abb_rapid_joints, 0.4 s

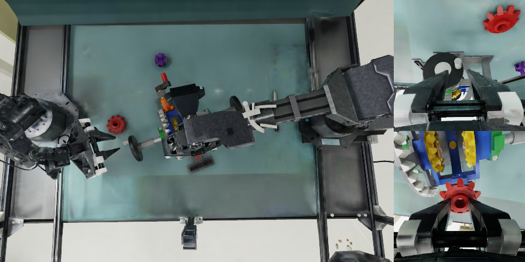R joints 11 21 -18 2 87 89, -98 -19 178, -2 -2 -100, 20 -98 2, 27. L joints -45 -24 58 48 49 83, -85 219 118, 21 -57 -80, 93 36 -1, 30. Camera -161 -10 797, 16 -2 -99, -2 -100 2
T_ROB_R: MoveAbsJ [11.0,21.4,-17.6,1.5,86.8,89.4], vmax, fine, tool0;
T_ROB_R: g_MoveTo 27.4;
T_ROB_L: MoveAbsJ [-44.8,-23.6,57.7,47.8,48.9,83.4], vmax, fine, tool0;
T_ROB_L: g_MoveTo 29.9;

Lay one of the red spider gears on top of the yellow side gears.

T_ROB_R: MoveAbsJ [3.4,23.9,-27.2,2.7,92.8,77.5], vmax, fine, tool0;
T_ROB_R: g_MoveTo 16.7;
T_ROB_L: g_MoveTo 29.5;
